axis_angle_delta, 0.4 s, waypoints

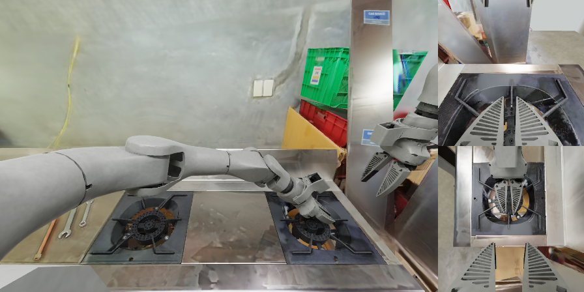R 205 -471 158, 0 14 -99, 100 0 0, 59. L 201 -371 8, 1 -76 -65, -100 -1 0, 21. Base. Camera -222 23 553, 86 0 -50, 0 -100 0

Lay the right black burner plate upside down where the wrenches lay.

right position: 0.0 0.0 0.0; rotation: 0.13 0.09 -0.99 0.1; gripper: 6.0
left position: -0.2 -1.5 -2.4; rotation: -0.62 0.59 -0.51 0.7; gripper: 1.7
base: 0.0 0.0 0.0
